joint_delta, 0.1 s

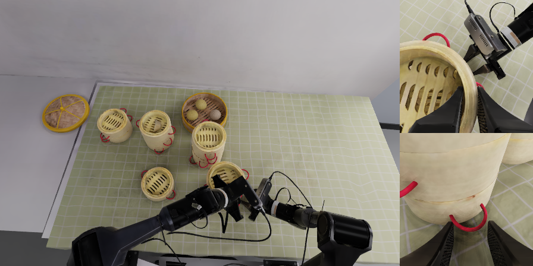R joints -10 109 -23 -77 -57 9, 268 -154 21, 37 78 -51, 90 -43 0, 36. L joints -62 98 -88 3 50 -2, 231 -95 209, 28 -47 -84, -86 -51 0, 14. Camera 76 19 926, 46 2 -89, 7 -100 1

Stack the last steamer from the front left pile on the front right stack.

R500500500500500500464 L504520499496502503513
